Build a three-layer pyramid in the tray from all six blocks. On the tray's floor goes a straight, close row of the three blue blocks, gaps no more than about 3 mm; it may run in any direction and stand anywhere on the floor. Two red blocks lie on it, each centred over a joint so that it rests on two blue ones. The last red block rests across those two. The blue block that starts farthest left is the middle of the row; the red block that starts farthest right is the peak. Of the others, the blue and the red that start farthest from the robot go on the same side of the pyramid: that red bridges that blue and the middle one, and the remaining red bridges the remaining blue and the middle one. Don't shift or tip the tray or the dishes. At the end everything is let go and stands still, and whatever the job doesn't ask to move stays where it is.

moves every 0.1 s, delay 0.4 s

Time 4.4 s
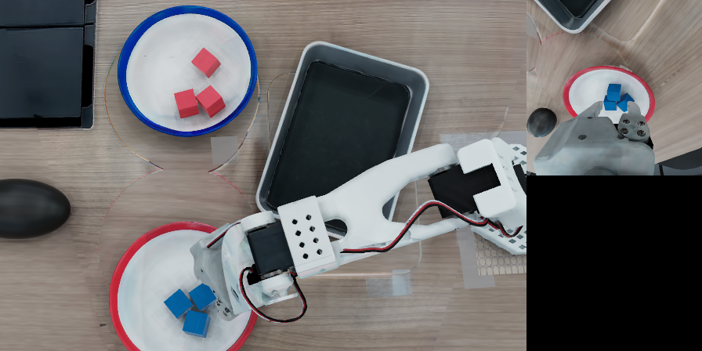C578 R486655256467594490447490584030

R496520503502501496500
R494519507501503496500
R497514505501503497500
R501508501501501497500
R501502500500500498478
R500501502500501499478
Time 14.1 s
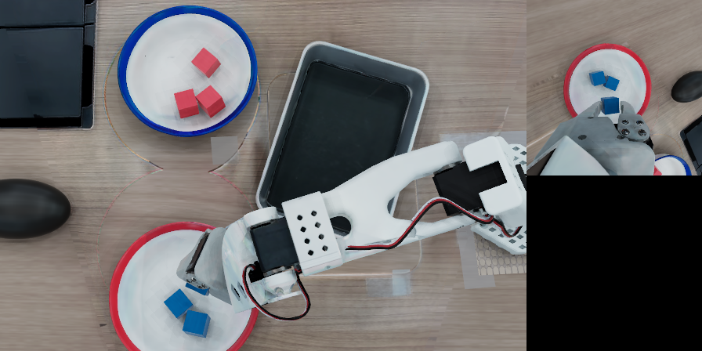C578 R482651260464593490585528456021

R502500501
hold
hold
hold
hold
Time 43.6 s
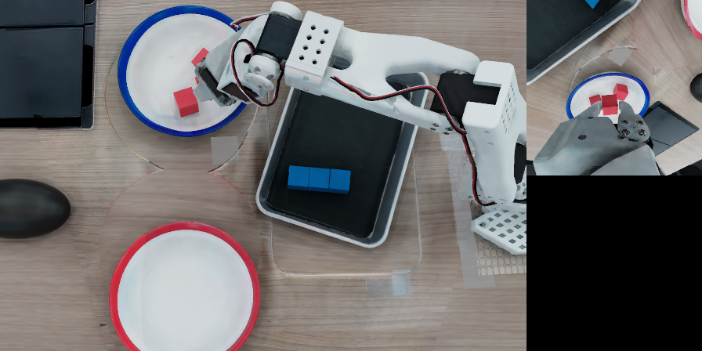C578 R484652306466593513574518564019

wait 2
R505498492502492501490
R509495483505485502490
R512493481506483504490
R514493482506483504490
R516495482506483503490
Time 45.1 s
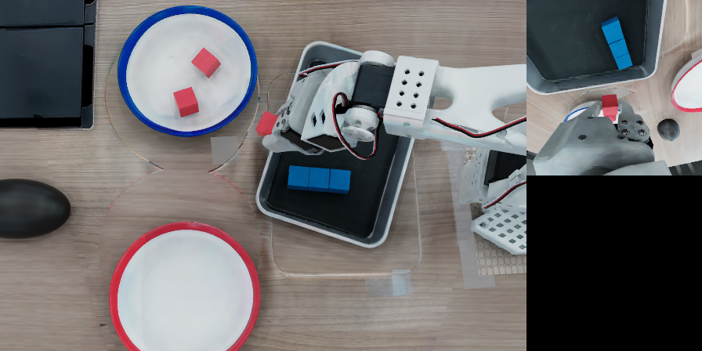C578 R501651293459591510541508591019

R504503492503491503490
R505506491504489503490
R507506491504489503490
R503502495503493503490
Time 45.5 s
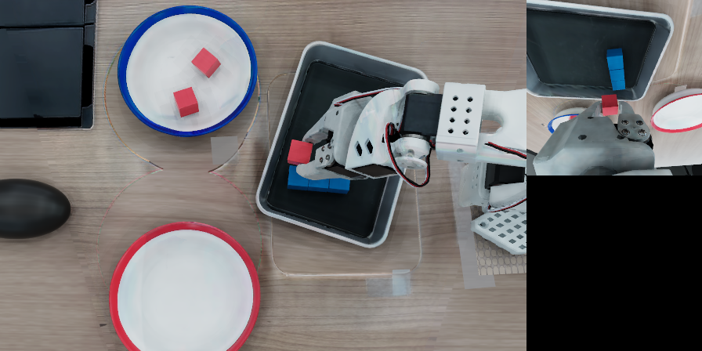C578 R508652287455589507520503598019

R499503497501496501490
R498505498
R500508498
R501509498501498499490
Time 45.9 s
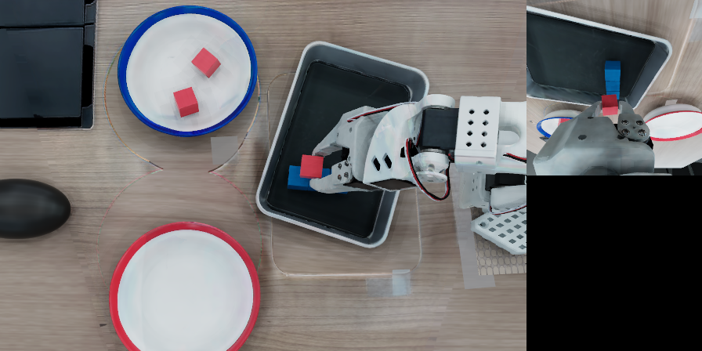C578 R510655285452588505509499600019

R501509498501497499490
R500507498501497499490
R500504498
R500502499
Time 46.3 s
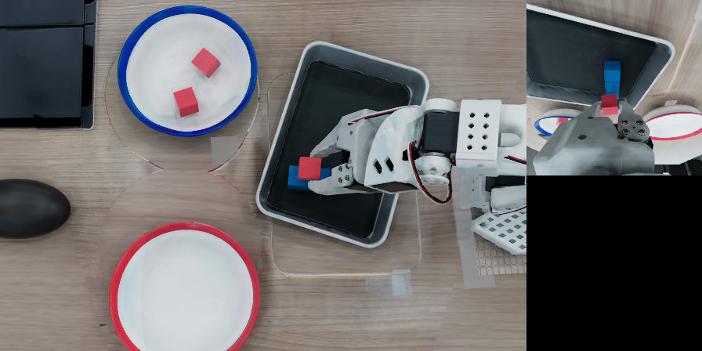C578 R510656284450586505508498600019

hold
hold
hold
hold
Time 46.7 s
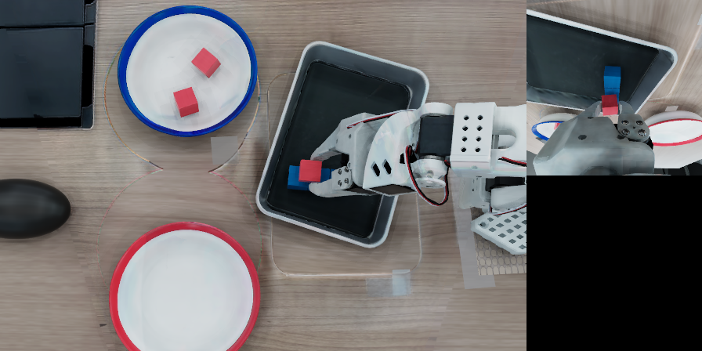C578 R510658284451587505507498600019

hold
hold
hold
R500500500500500499518
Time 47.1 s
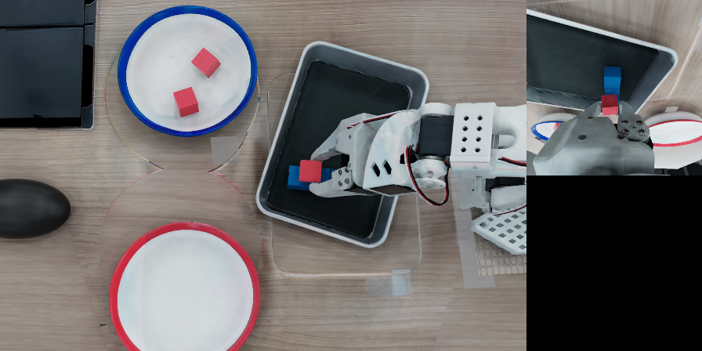C578 R510658284451587505506497600019

R500500500500500499518
R500500500500500500514
hold
hold
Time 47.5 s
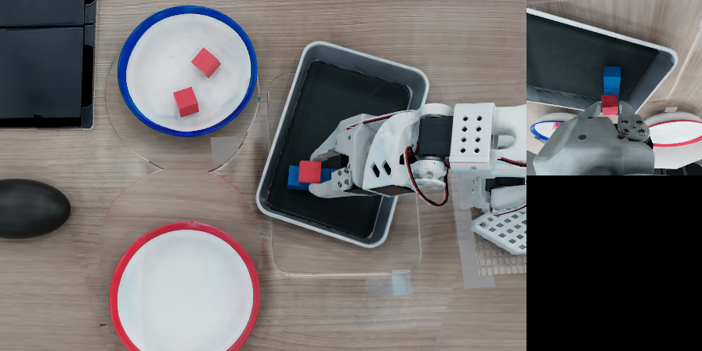C578 R510658284451587505505497600020

hold
hold
R497488503499504502500
R496477506498508504500
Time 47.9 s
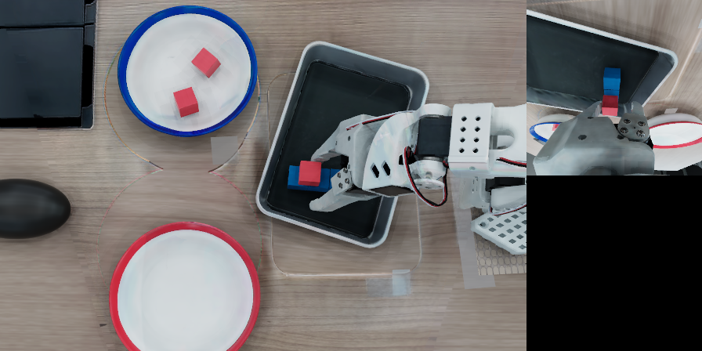C578 R510658284451587505505497600035

R492479510495514503500
R489487511493518500500
R487493513492519498500
R487497514492520498500
R486498515492520499500
R485499516493520499500
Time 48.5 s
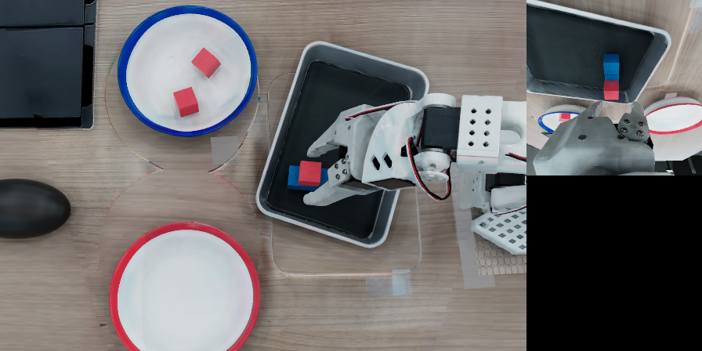C578 R508652285449586506514502599035

R485500516493519499500
R485501515492520499500
R484501515492520499500
R484502516492519499500
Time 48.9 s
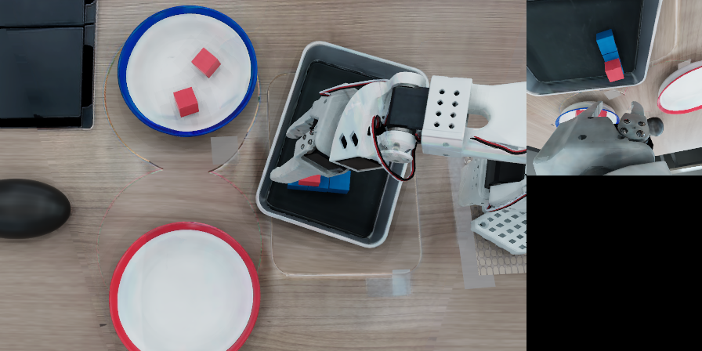C578 R502650290452587509539512591035

R484503516492519499500
R484504517492520499500
R484505516492520499500
R485506515493519499500
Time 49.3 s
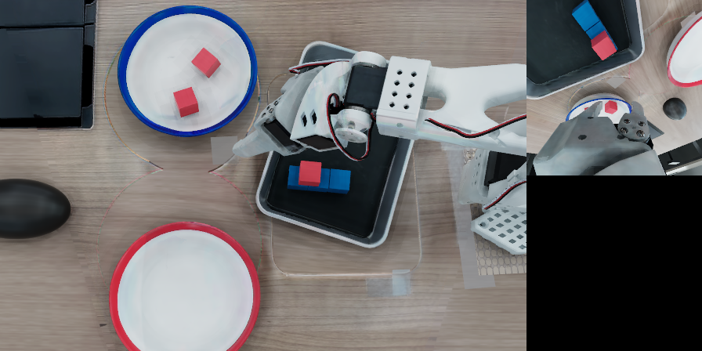C578 R494649295454588512560521577035

R491505511495512499500
R493506510496510499500
R493506509496511500500
R493508509496511500500
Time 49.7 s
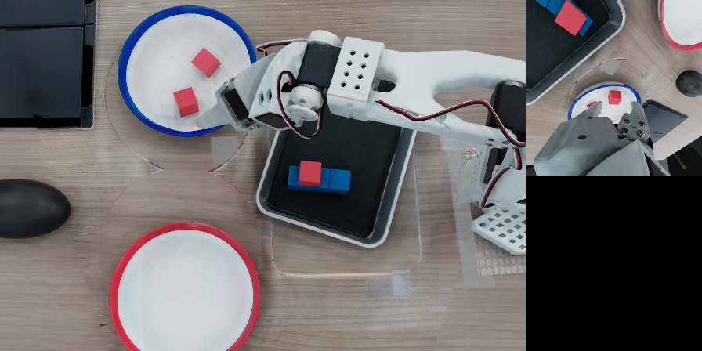C578 R487650300457589513577529556035

R495507508496510499500
R498504506497506499500
R499505505499504499500
R498506504499503500500
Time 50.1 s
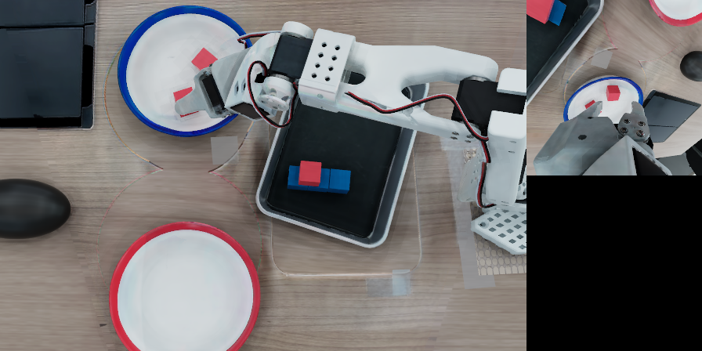C578 R483651303458590514584532544035

R498507505499503500500
R498506505499503501500
R498504505500503501500
R499503504
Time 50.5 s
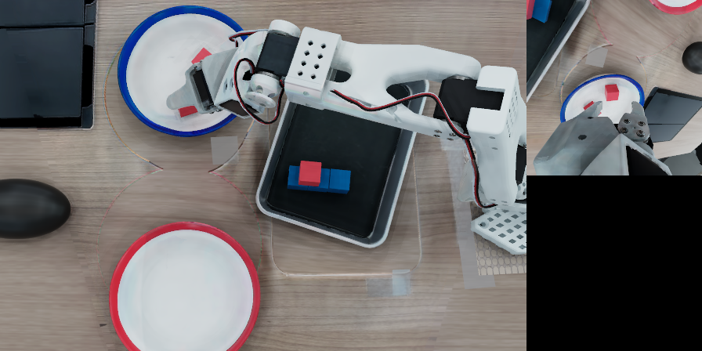C578 R481653304460590514586533539035

R500501504
R500500504
R500500504500503501500
R501500504
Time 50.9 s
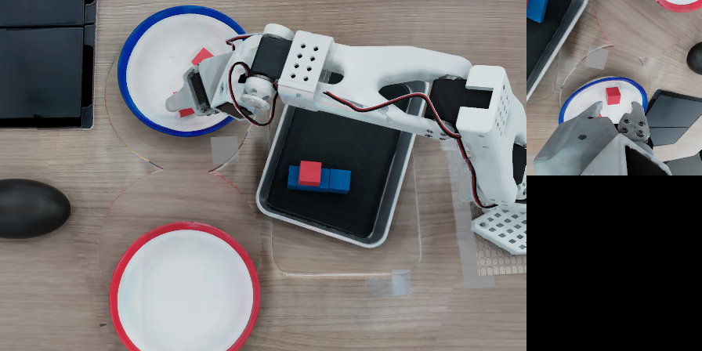C578 R481655304460591514587532538035

R501500503
hold
hold
hold
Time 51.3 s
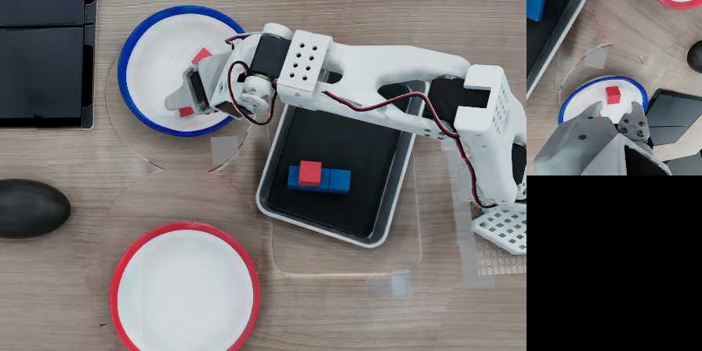C578 R480655305460591514587533537035

hold
R498506501500499499500
R496513502501498499500
R495518503
R494517503500499498500
R496511501
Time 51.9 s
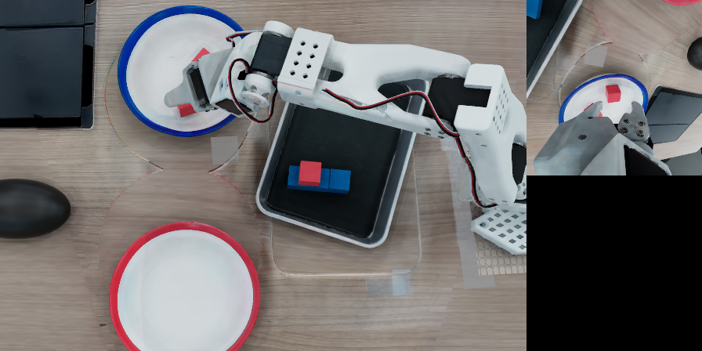C578 R480656305460590514587533536035

R499507499
R500503499500499499473
R500502500500499499473
R500501500500499500481
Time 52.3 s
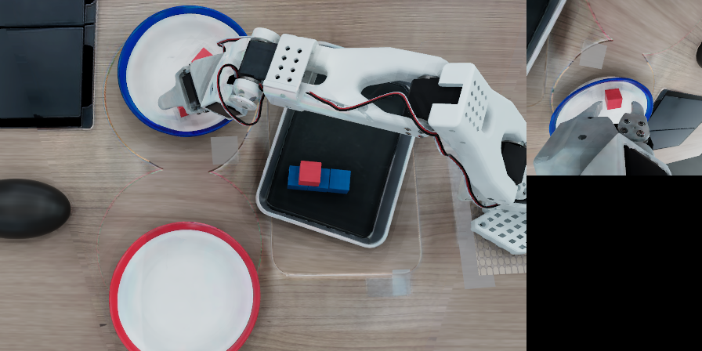C578 R478661306460591515587533536035

R501502499500499499489
R501501499500499499489
R500501499500500500489
R502490500500500501490
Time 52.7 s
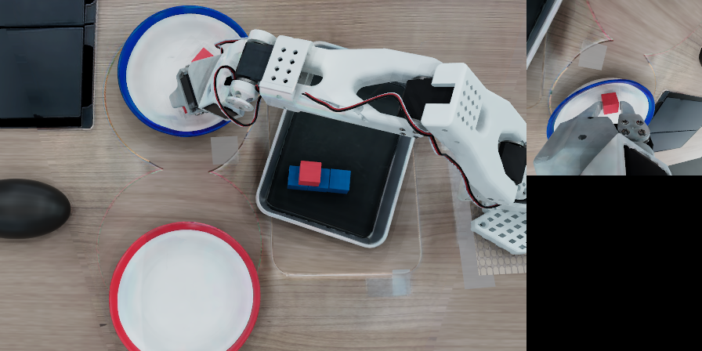C578 R478662307460591514587532536020

R503479501501501503490
R506472499501501504490
R509469499501501504490
R506480499
R502492500
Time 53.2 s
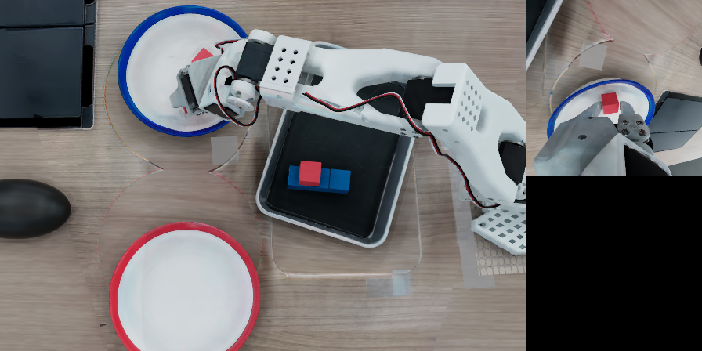C578 R478661307460590515587533536020

hold
hold
R507497491503492499490
R513494483505485499490
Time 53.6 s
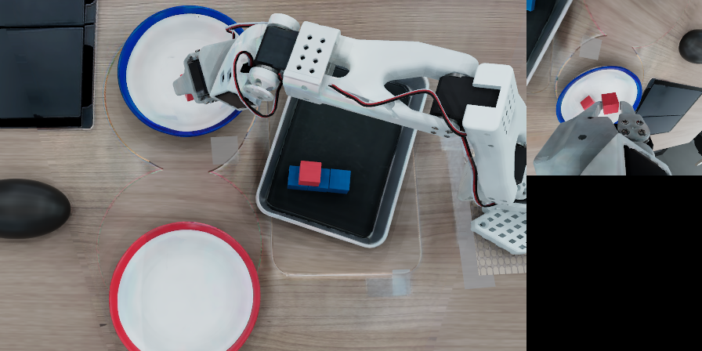C578 R479652306455588516586537536020

R516491483506484500490
R517491486507484500490
R518494486506484499490
R518494486506485500490
R518495486506484499490
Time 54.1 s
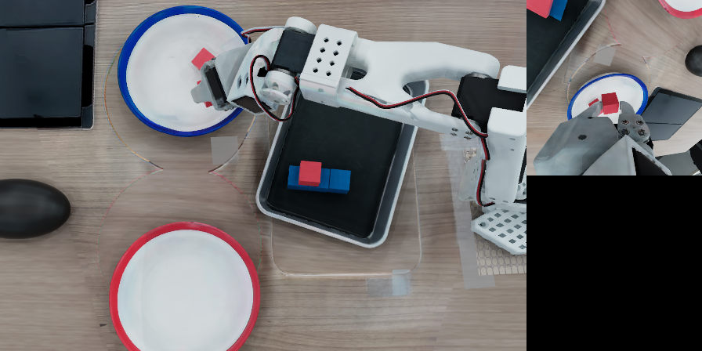C578 R485652304458589515583532546020

R519495485506484499490
R519496486505485499490
R518496486505484499490
R518496487506484500490
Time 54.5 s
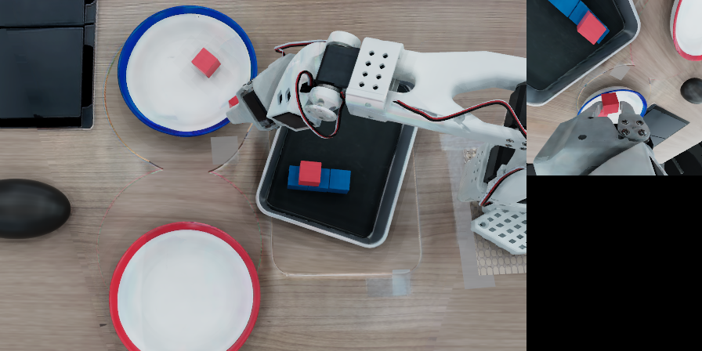C578 R493650299458590513572524565020

R518497486505484500490
R518498487505484499490
R518498487505484499490
R518499487505484500490
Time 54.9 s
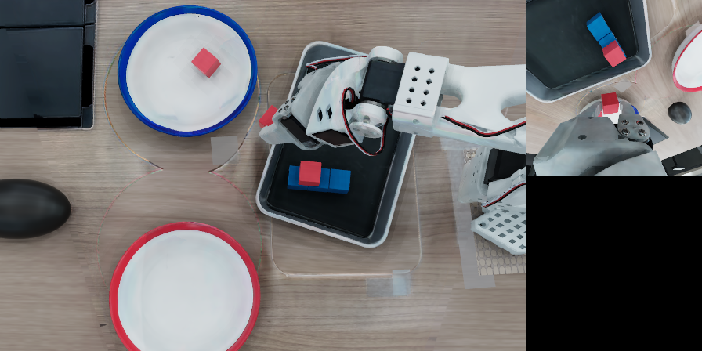C578 R501649295457589511557517580020

R517499487505484500490
R516500488505484500490
R516501488505484500490
R514504489505484500490
